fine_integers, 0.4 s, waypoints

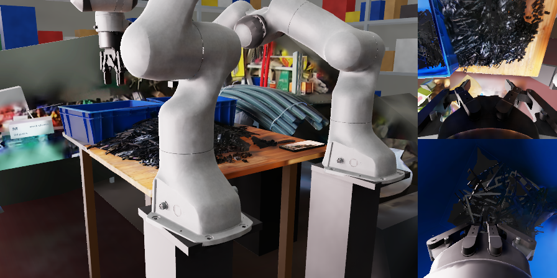R 791 -215 55, 7 0 -100, 40 -92 2, 10. L 516 225 243, 0 0 -100, -100 -6 0, 85. Camera -635 662 337, 80 -56 -23, -57 -82 0
79114,-21468,5495,30645,6377,1024,961,51603,22463,24294,22897,-21479,-28,8498

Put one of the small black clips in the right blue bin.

79228,-21299,5600,30654,6411,1103,2174,51585,22496,24293,22888,-21482,-45,8500
